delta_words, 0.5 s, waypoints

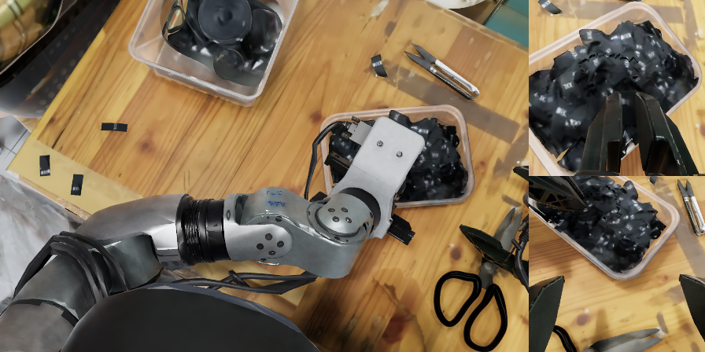R 244 631 112, -53 66 54, 72 1 70, 82. L 142 654 148, 51 69 51, 81 -18 -56, 10. Camera 723, 0 98 22, 100 0 0

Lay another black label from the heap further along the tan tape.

R right 0 tipaway 0 open 1 L left 126 down 9 away 35 tipaway 4 ccw 1 tipright 16 close 10
